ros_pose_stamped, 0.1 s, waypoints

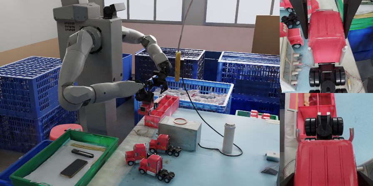R 360 -24 260, 10 73 -68, 99 -14 -1, 62. L 378 75 294, -12 -81 -57, -99 14 1, 88. Camera 923 -1714 962, -32 88 -34, 94 34 0
right_pose: {position: {x: 0.3603, y: -0.0237, z: 0.2605}, orientation: {x: -0.692, y: -0.600, z: -0.300, w: 0.265}}
right_gripper: {position: 0.0617}
left_pose: {position: {x: 0.3777, y: 0.0753, z: 0.2944}, orientation: {x: 0.581, y: -0.667, z: 0.303, w: 0.353}}
left_gripper: {position: 0.0881}

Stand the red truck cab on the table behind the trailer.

right_pose: {position: {x: 0.3605, y: -0.0232, z: 0.2615}, orientation: {x: -0.691, y: -0.599, z: -0.302, w: 0.268}}
right_gripper: {position: 0.0206}
left_pose: {position: {x: 0.3764, y: 0.0688, z: 0.2896}, orientation: {x: 0.583, y: -0.667, z: 0.305, w: 0.348}}
left_gripper: {position: 0.0900}
